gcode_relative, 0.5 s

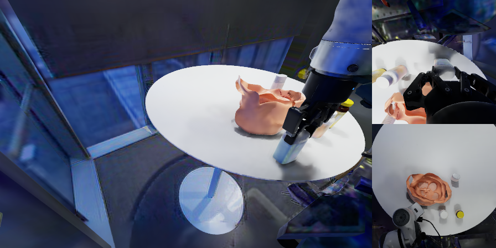R 360 111 84, -7 1 -100, 18 98 0, 64. Camera 293 508 342, 64 -44 -63, -54 -84 3

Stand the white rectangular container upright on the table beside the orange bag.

G91 G1 X-0.1 Y-0.4 Z7.9 A0.0 B-0.2 C-0.1 S85.7
